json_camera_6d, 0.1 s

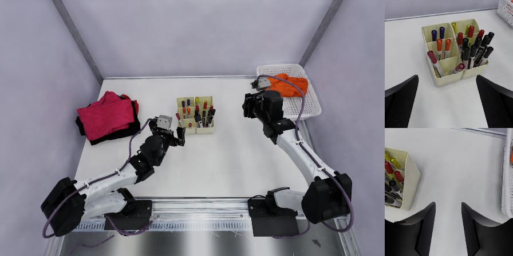R 240 -99 910, -20 -54 82, 97 -21 10, 35. L -74 -4 885, 32 -76 57, 94 22 -25, 82. Camera 970, -2 -51 -86
{"right": {"position": [0.240, -0.099, 0.910], "rotation": [-0.119, -0.814, -0.569, 0.972, -0.213, 0.102], "gripper": 0.035}, "left": {"position": [-0.074, -0.004, 0.885], "rotation": [-0.064, -0.618, -0.783, 0.944, 0.218, -0.249], "gripper": 0.082}}

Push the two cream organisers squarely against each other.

{"right": {"position": [0.240, -0.099, 0.910], "rotation": [-0.118, -0.813, -0.570, 0.972, -0.213, 0.102], "gripper": 0.036}, "left": {"position": [-0.093, 0.004, 0.867], "rotation": [0.079, -0.609, -0.789, 0.846, 0.459, -0.270], "gripper": 0.082}}
